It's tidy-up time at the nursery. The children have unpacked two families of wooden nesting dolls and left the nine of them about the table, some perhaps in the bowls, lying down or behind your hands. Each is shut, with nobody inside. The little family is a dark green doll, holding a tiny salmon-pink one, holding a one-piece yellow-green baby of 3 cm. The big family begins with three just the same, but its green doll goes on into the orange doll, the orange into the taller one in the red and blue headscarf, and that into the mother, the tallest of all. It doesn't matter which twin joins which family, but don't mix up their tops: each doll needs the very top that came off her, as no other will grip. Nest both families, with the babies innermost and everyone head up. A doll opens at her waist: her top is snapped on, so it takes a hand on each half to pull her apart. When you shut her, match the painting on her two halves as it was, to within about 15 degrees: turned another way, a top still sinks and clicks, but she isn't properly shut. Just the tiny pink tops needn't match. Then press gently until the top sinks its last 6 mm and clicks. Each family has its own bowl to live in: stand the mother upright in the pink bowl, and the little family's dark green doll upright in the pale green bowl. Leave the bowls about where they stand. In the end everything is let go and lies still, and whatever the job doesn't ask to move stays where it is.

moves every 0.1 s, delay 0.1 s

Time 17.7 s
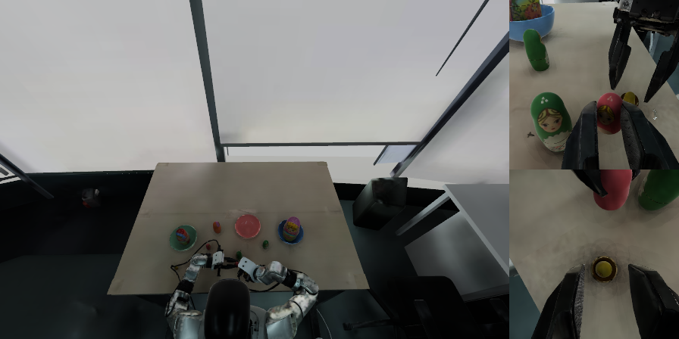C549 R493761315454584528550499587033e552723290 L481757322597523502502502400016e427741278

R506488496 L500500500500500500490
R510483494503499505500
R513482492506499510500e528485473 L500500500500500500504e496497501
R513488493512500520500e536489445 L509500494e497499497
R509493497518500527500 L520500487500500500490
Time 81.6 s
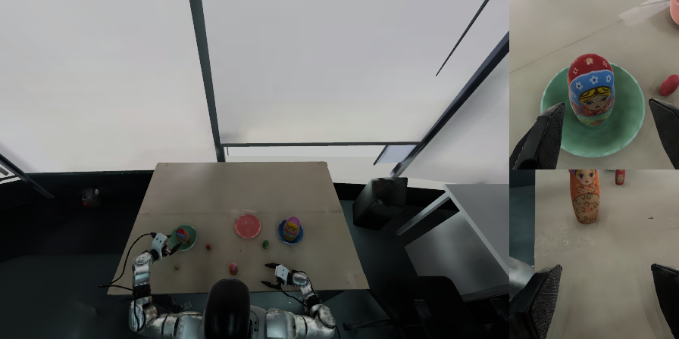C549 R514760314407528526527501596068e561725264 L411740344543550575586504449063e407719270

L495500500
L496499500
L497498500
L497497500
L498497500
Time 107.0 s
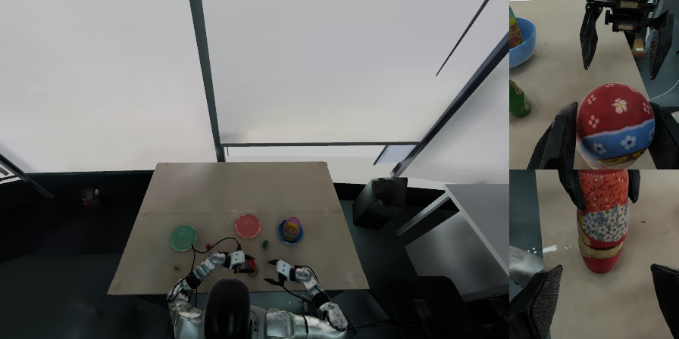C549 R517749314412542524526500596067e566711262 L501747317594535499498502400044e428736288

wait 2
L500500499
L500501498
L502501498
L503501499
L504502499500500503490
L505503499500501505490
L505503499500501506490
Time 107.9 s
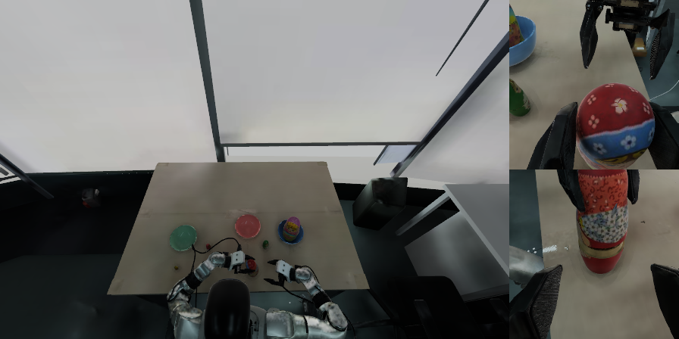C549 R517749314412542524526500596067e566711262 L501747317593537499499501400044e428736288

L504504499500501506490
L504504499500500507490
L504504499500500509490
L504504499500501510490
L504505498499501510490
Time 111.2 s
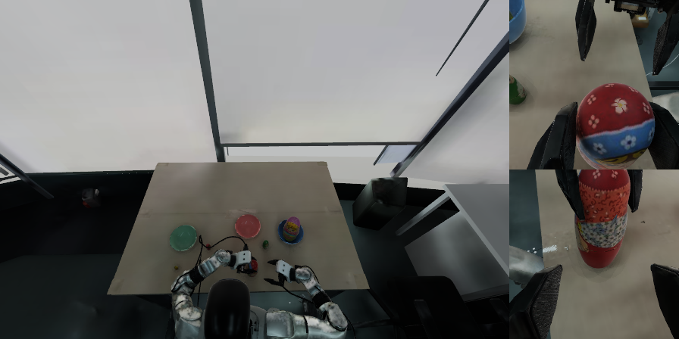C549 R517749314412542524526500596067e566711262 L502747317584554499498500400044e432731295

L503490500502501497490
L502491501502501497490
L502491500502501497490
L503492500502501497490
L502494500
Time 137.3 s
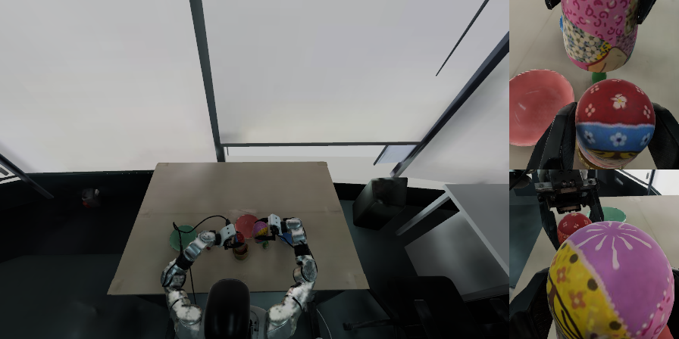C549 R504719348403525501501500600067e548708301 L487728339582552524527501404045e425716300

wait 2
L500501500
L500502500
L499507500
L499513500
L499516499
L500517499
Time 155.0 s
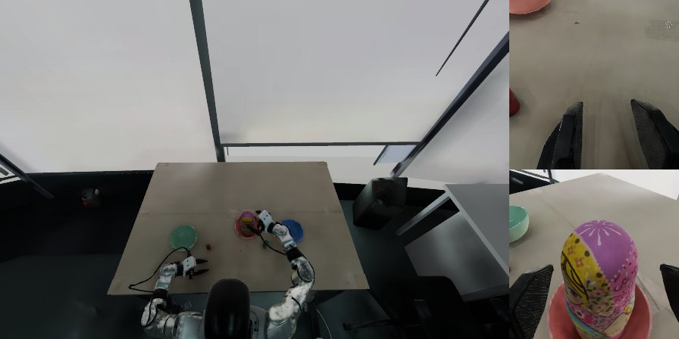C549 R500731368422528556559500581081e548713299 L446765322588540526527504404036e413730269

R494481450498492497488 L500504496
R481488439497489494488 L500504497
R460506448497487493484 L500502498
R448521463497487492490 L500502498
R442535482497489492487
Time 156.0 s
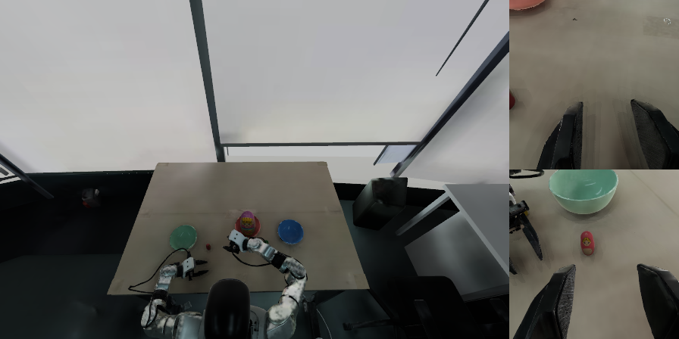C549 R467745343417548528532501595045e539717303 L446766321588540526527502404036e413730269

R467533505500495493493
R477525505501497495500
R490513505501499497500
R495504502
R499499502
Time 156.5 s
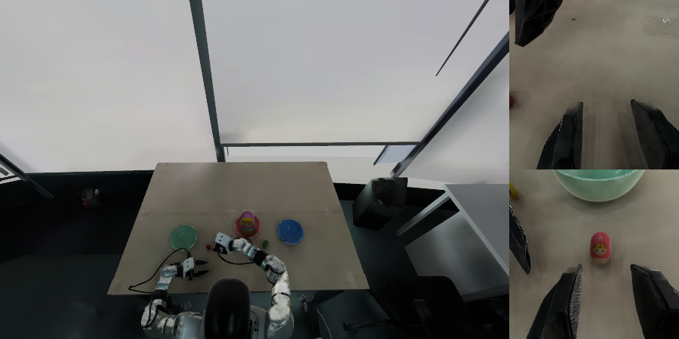C549 R454756345420555522527501596037e523720306 L446766321588540526527502404036e413730269

R497498500
R497498500
R496498499
R497498499
R498498500
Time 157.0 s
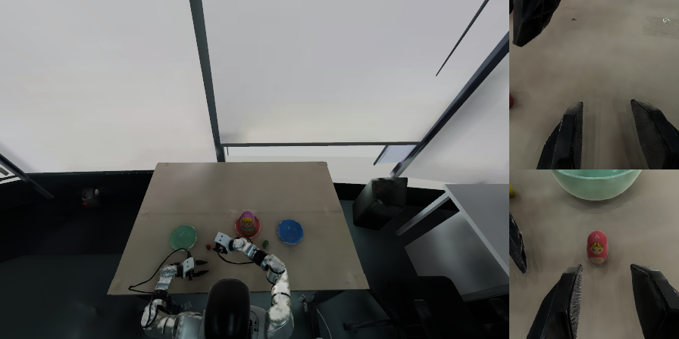C549 R454756345420555522527500596037e522720306 L446766321588540526527502404036e413730269

hold
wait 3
R493502499
R487506499
R486508501
R490509504
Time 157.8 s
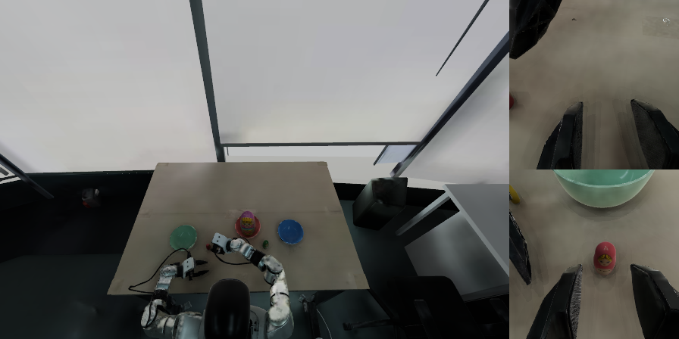C549 R450757344419554522526500597037e519720306 L446766321588540526527502404036e413730269

R496507504
R496507503
R496506502
R495507501
R496507502
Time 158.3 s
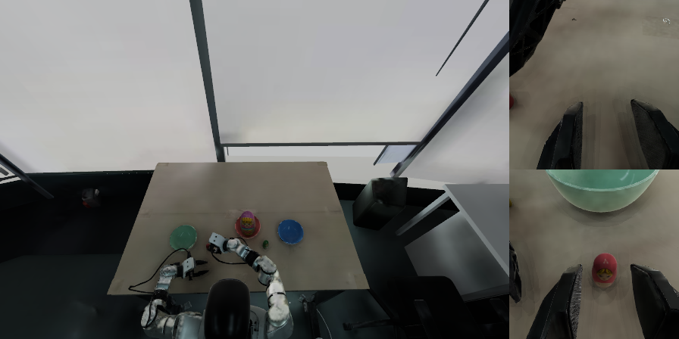C549 R447759346419554522527500596037e513720305 L446766321588540526527502404036e413730269

R496507503
R496507503
R497506502
R500505501
R502503501
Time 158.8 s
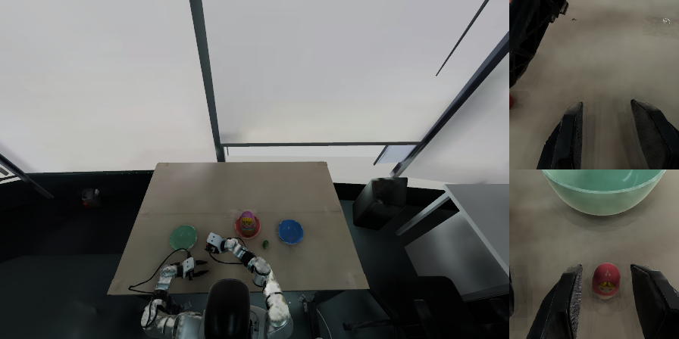C549 R444761346419554522527500596037e508720304 L446766321588540526527502404036e413730269

R501502500
R501502500
R502502500
R500501498
R500501499
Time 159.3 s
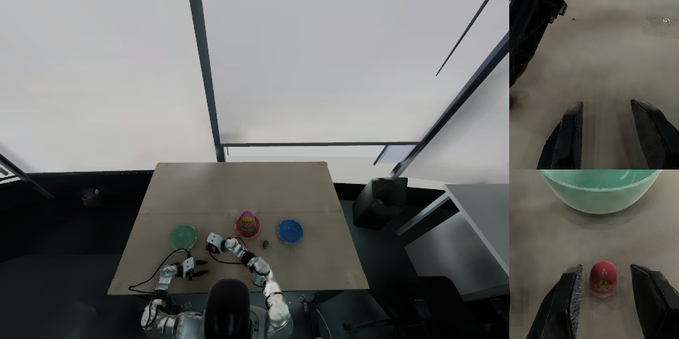C549 R444761346419554522527500596037e508720304 L446766321588540526527502404036e413730269

R502503500
R502502501
hold
hold
R500500500500500500473
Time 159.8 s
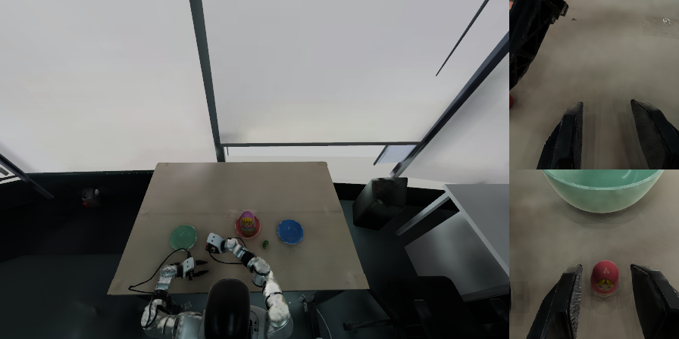C549 R445761346419555522526499596037e508720304 L446766321588540526527502404036e413730269

R500500500500500500473
R500500500500500500486
R500500499500500500493
R500500500500500500493
R500500499500500500493
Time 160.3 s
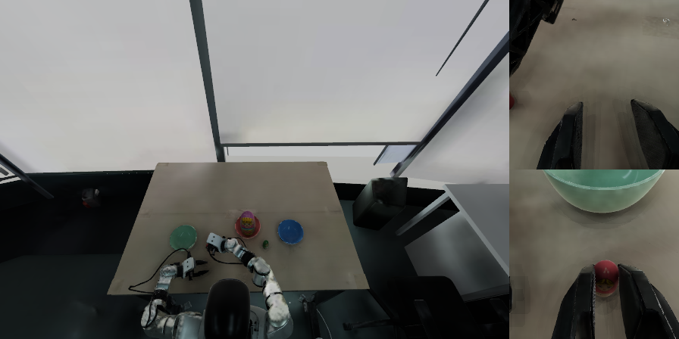C549 R444761346419555522526499597018e508720304 L446766321588540526527502404036e413730269

R501496500
R499490499
R507489486500490500490
R513488472500481501490
R519492455500470501490
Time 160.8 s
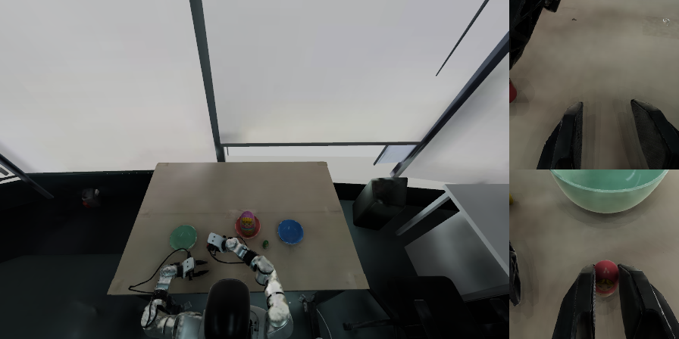C549 R447759345419556518521498598017e512719305 L446766321588540526527502404036e413730269

R520498444499465501490
R518501450500468502490
R515503459500472502490
R508505477500484501490
R504506491501493501490
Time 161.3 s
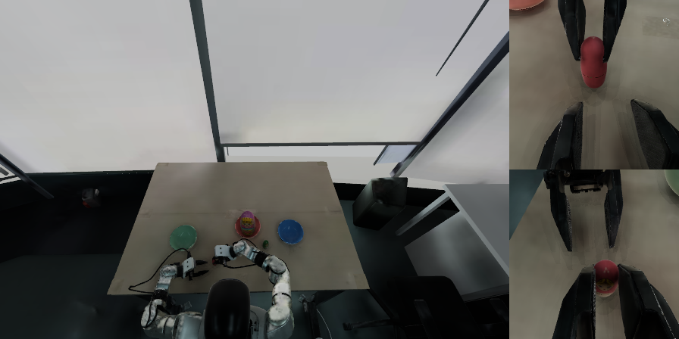C549 R455759326419555481478500598017e524720305 L446766321588540526527502404036e413730269

R502506500
R500504501
hold
hold
hold
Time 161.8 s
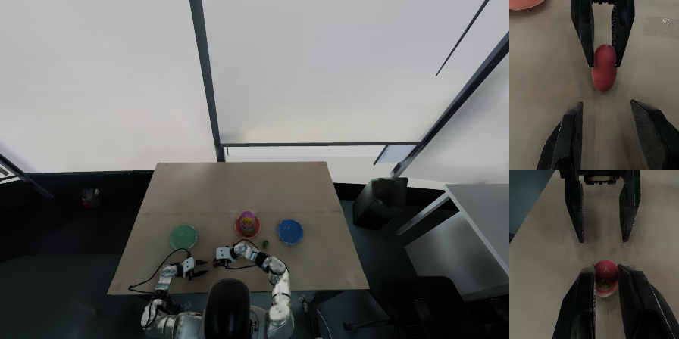C549 R456761325419555479474499597017e524721305 L446766321588540526527502404036e413730269

hold
hold
hold
L507503503
L515505506
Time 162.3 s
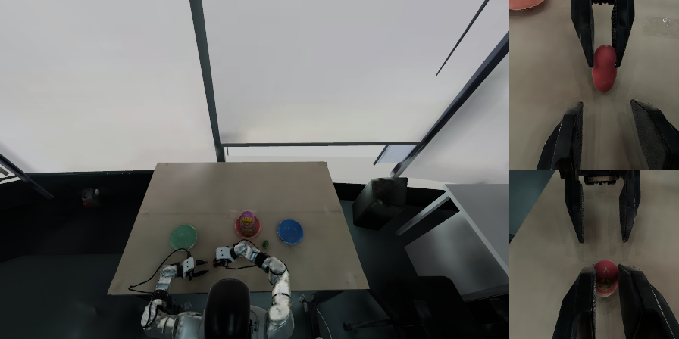C549 R456761325419554479474499597017e524722305 L446766321588540526527502404036e413730269

L521508507
L524510506
L519509505
L515507503
L508504502
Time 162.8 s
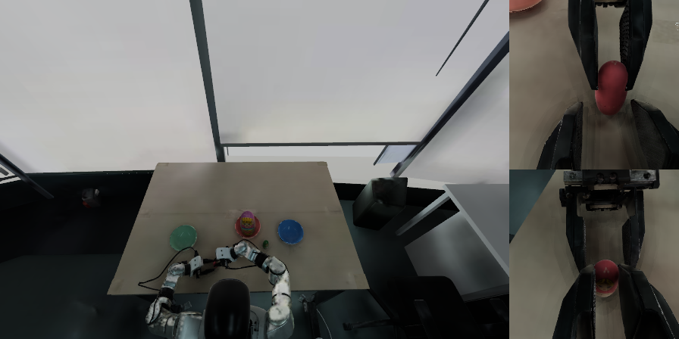C549 R456761325419554478474499597017e524722305 L453769323588540526528502404036e415733271

L505502501
L503500501
L503501500
L503500500
L502500501
hold
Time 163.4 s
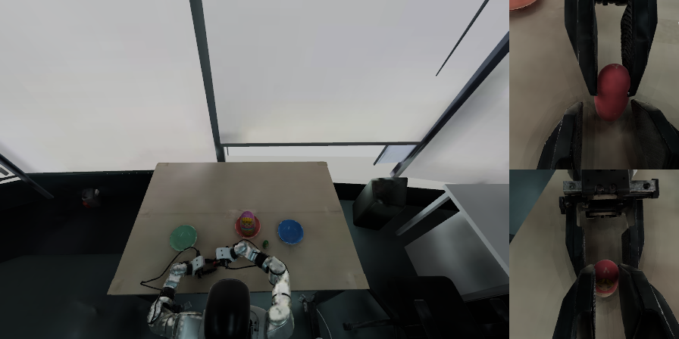C549 R456761325419554478474499597017e524722305 L455770323588540526527502404036e416733271

hold
hold
hold
hold
L500500499499500500474
L500500499500500500474
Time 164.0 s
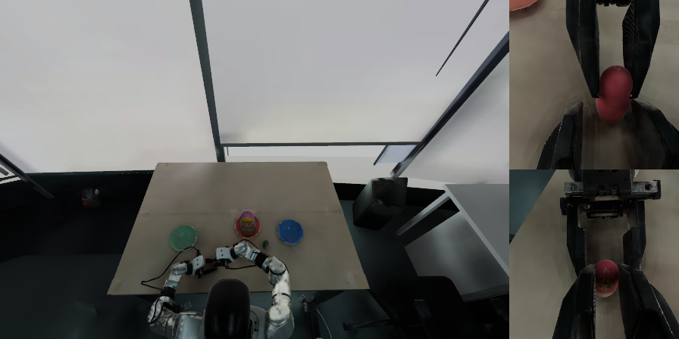C549 R456761325419554478474500597017e524722305 L455770324588540526527502404030e416733272

L500500500500500500485
L500500500500500500490
L500500500500500500491
L500500500500500500491
R500498500 L500502500
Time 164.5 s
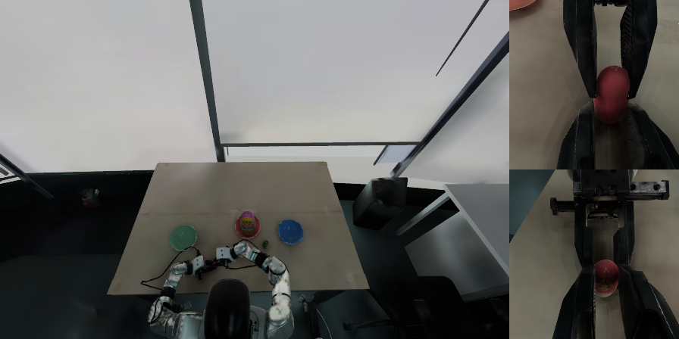C549 R456761325419554479474499597017e524722305 L455770324588540525527502404020e416733272

R499496500500500501490 L500504500498500501490
R500493500 L500505500
R500489500501500503490 L500507500497500501490
R499487499 L499506500
R497484499500499503490 L497506499
R496483499 L496505499498498502490
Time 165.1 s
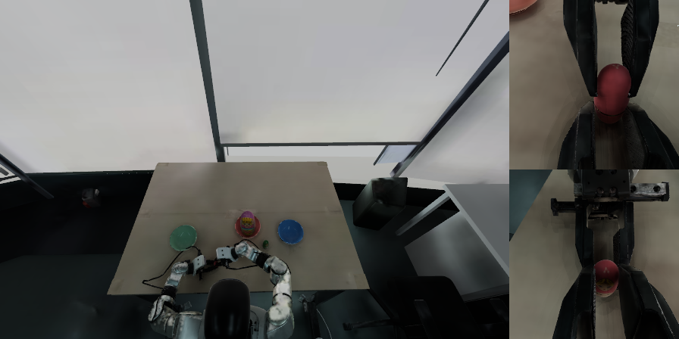C549 R457761326419555480476499597017e525721305 L456770324589539524525502403019e417734272

R496482499500499502490 L497505499498498502490
R497486500 L496504499498498502490
R497487500500500500490 L496502499499499501490
R497488501 L497500499
R498489501 L497499498500499500490
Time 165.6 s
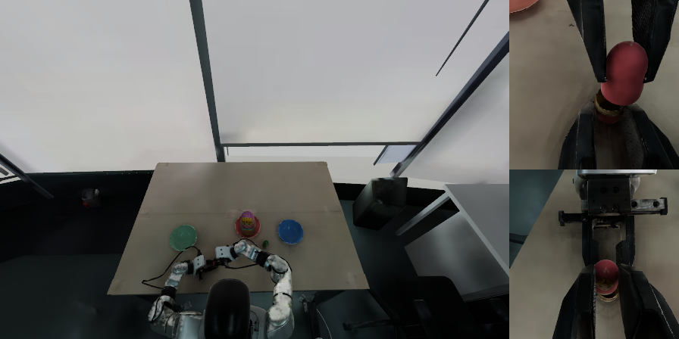C549 R456757325420556478474501597017e526719306 L456770324588540525527502404019e417734272

R498491501 L497499498
R497492501 L498499499
R497492502
R497492502
R498494501
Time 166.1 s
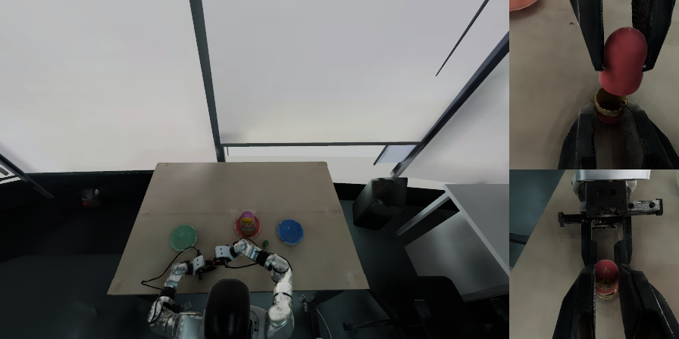C549 R456756325420556478475501597017e526718306 L455770324588540526527502404019e416733272

R499496500
R499498500
hold
hold
hold
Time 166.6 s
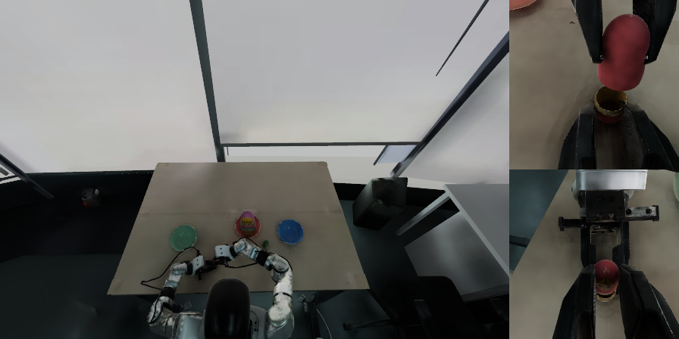C549 R456754325419555478474500597017e526718306 L455770324588540526527502404019e416733271

hold
L500500500500500500517
L501500500500500500517
L501499500500500499512
hold
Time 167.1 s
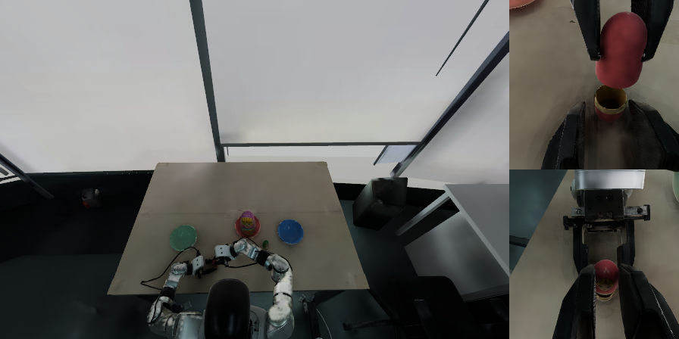C549 R456755325419555479474500597017e526718306 L455770324588541526528502404033e416733271

hold
hold
hold
R505500506 L494498499
R510501512 L489495497
R516502521 L474488494500495501500
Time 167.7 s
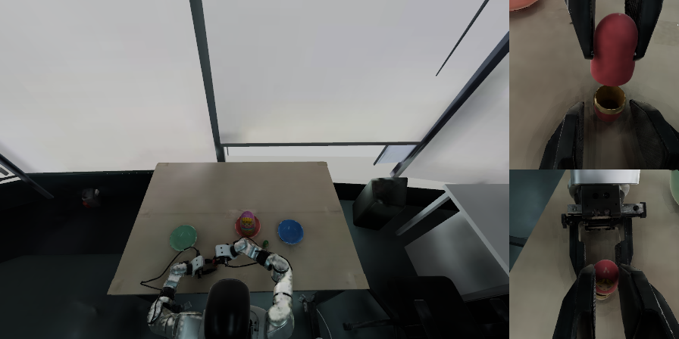C549 R457755326419555479475500597017e526718306 L454769323588540526527501404034e415732270

R520503526 L462481492500489501500
R518503523 L450472491501479500500
R515503517 L445466494501470500500
R509502509 L438472495502466500495
R505502504 L435479497503465500495
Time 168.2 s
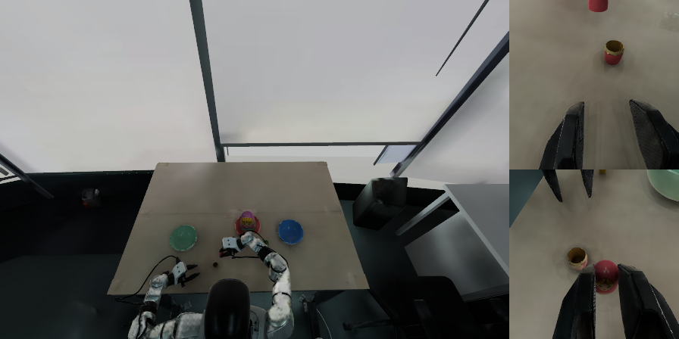C549 R463755335418554479475500597017e524718307 L434763316576544547553499415033e408723258

R502501501 L433492498505467501494
L433501496503469502500
L448506497502476502500
R501502499 L461508495500482502500
R501502499 L478506496500491502500
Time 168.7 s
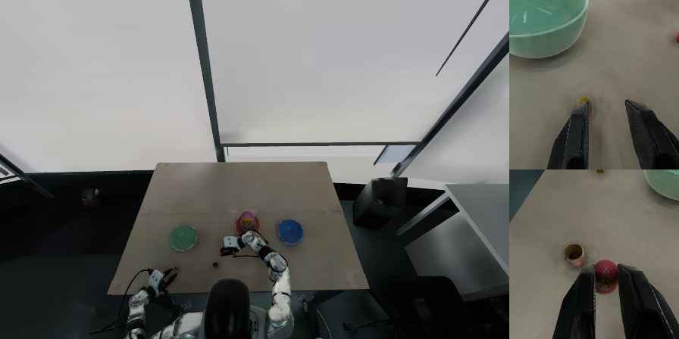C549 R464755335418554479475500597017e524717307 L410761314548543576584502446028e408719248

L488503497500496501500
L495502497
L497501498
L497501498
L497501498
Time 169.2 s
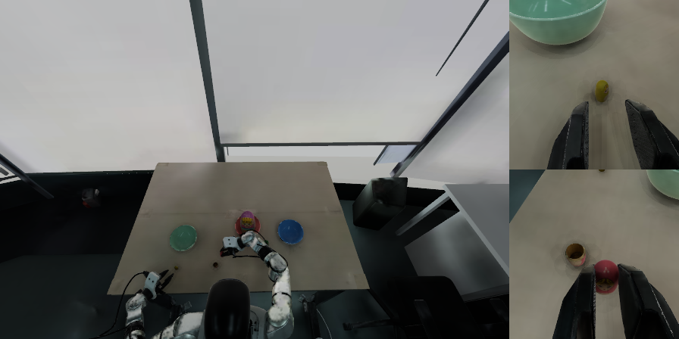C549 R464755335419555479475500597017e524717307 L407762314544543579587503450028e409720247

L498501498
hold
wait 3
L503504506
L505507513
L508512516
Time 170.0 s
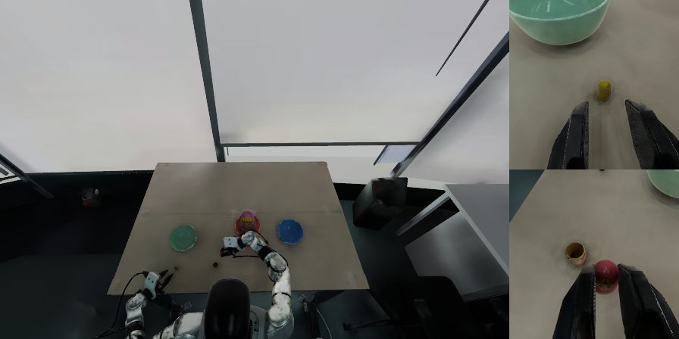C549 R464755335419555479475500597017e524717307 L406762315543542580587503451028e409720248

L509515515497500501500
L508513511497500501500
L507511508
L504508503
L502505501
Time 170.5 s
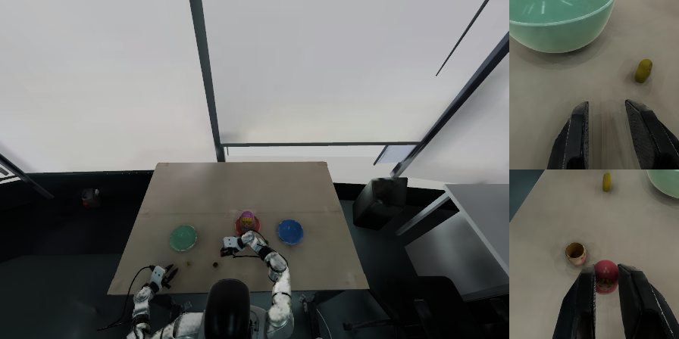C549 R464755335419555479475500597017e524717307 L410766321543543580587503451027e410724252

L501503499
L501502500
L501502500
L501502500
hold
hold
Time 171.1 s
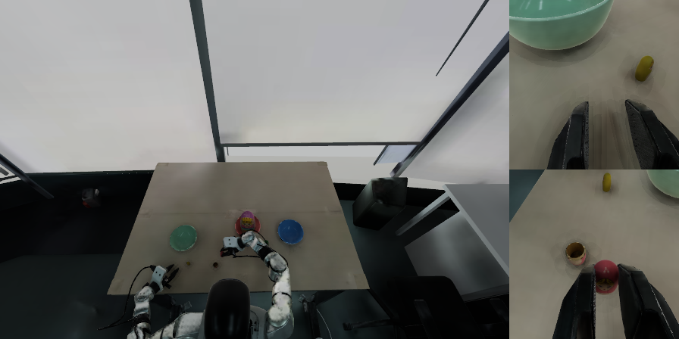C549 R464755335419555479475500597017e524717307 L410766321543543579587503451027e410724252

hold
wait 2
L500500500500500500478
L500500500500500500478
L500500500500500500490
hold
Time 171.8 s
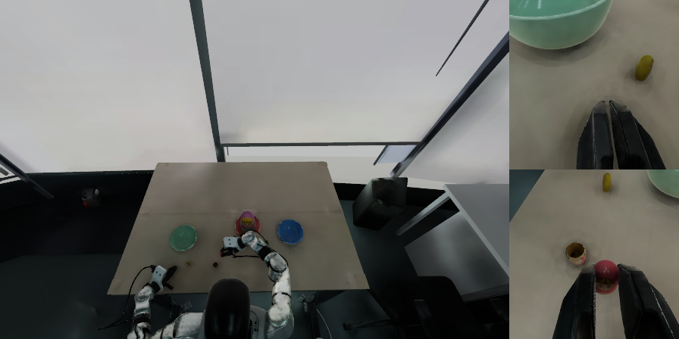C549 R464755335419555479475500597017e524717307 L410767321543544579587503451003e410724252

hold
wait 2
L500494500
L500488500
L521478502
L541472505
